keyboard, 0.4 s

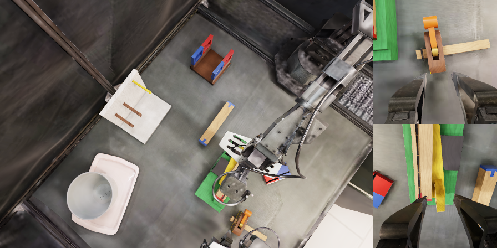R 149 670 35, -1 100 -1, -84 0 54, 36. L 136 725 -197, 27 88 38, 80 1 -59, 36. Camera 766, 0 98 18, 100 0 0

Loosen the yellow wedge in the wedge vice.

R> f12 x1 L> a7 r28 w2 k10 e1 j8 z8
